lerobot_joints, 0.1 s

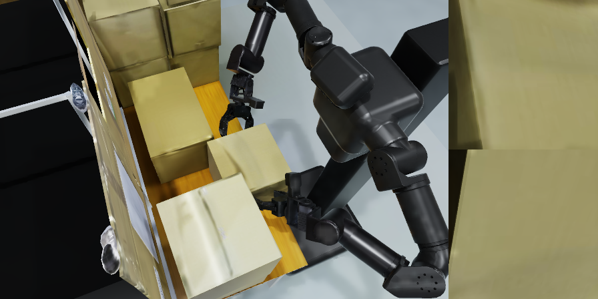R joints 96 -83 -57 -134 -8 2 17, 301 -198 178, 37 60 -71, 89 -1 46, 103. L joints -18 72 -52 -142 12 27 -22, 300 57 183, 27 -69 -67, -93 0 -37, 103. Camera 596 441 1356, -18 -46 -87, -93 36 0
{"right_j1.pos": 96.1, "right_j2.pos": -83.1, "right_j3.pos": -57.3, "right_j4.pos": -134.4, "right_j5.pos": -8.0, "right_j6.pos": 2.1, "right_j7.pos": 17.0, "right_grip.pos": 100, "left_j1.pos": -17.6, "left_j2.pos": 72.4, "left_j3.pos": -52.1, "left_j4.pos": -141.9, "left_j5.pos": 11.6, "left_j6.pos": 26.5, "left_j7.pos": -21.8, "left_grip.pos": 100}

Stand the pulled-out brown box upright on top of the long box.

{"right_j1.pos": 94.7, "right_j2.pos": -80.0, "right_j3.pos": -59.4, "right_j4.pos": -137.8, "right_j5.pos": -9.4, "right_j6.pos": 2.1, "right_j7.pos": 20.7, "right_grip.pos": 100, "left_j1.pos": -19.1, "left_j2.pos": 72.6, "left_j3.pos": -50.4, "left_j4.pos": -145.6, "left_j5.pos": 14.5, "left_j6.pos": 28.7, "left_j7.pos": -22.3, "left_grip.pos": 100}
